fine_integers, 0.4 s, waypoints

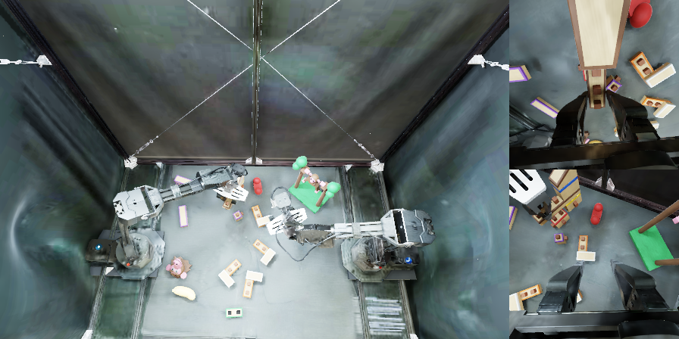R 128 -94 159, 57 27 -78, 42 -91 -1, 45. L 204 103 97, -1 2 -100, -37 -93 -1, 30. Camera -223 8 1241, 45 -1 -89, 1 -100 2
12812,-9356,15890,-27654,-6018,-9770,4509,20390,10328,9688,-30712,5886,153,3039

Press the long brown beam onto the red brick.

12809,-9342,15897,-27646,-6088,-9781,4614,23483,10475,7041,-30939,5367,-82,0
